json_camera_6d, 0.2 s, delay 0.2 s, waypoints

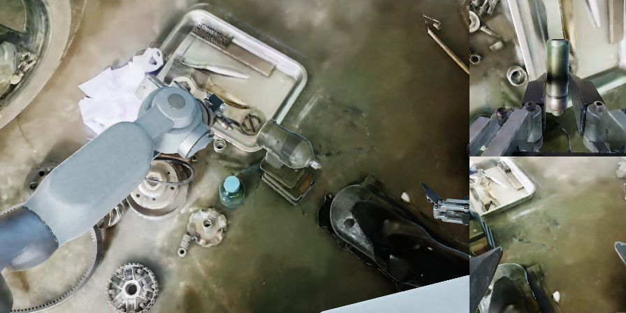R 360 21 1002, -37 -53 76, 89 -44 13, 101. L -37 -79 1150, 20 -8 98, 62 -76 -19, 20. Camera 1203, 0 -29 -96
{"right": {"position": [0.360, 0.021, 1.002], "rotation": [-0.271, -0.726, -0.632, 0.889, -0.441, 0.126], "gripper": 0.101}, "left": {"position": [-0.037, -0.079, 1.150], "rotation": [-0.757, -0.646, 0.101, 0.622, -0.759, -0.193], "gripper": 0.020}}

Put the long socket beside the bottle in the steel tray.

{"right": {"position": [0.360, 0.021, 1.002], "rotation": [-0.271, -0.726, -0.632, 0.889, -0.441, 0.126], "gripper": 0.101}, "left": {"position": [-0.030, -0.123, 1.196], "rotation": [-0.843, -0.533, 0.079, 0.511, -0.837, -0.196], "gripper": 0.000}}
